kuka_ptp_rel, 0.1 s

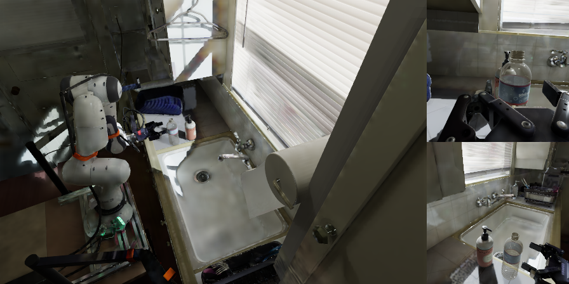R joints 64 28 10 -141 -103 83 -14, 376 352 141, 99 -10 7, -11 -99 5, 85. Camera 132 -757 1091, 33 64 -70, 89 -46 0

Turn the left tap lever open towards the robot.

PTP_REL {A1 0.42, A2 -2.88, A3 0.73, A4 0.57, A5 3.56, A6 -1.27, A7 -8.19}
GRIP(85.1)
